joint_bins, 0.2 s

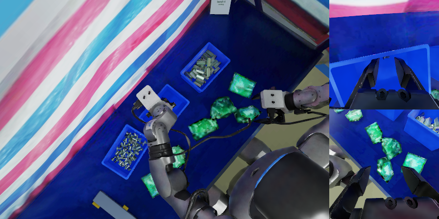R joints 2 -113 67 -36 54 -29 -1, 113 -187 78, 39 50 -78, 71 -70 -10, 68. L joints -65 17 -38 36 -95 53 54, 349 6 26, 35 -21 -91, -10 -98 18, 33. Camera 236 95 890, 10 -10 -99, -72 -70 0

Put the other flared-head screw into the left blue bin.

128 129 128 128 128 128 128 213 133 122 137 131 143 131 123 78
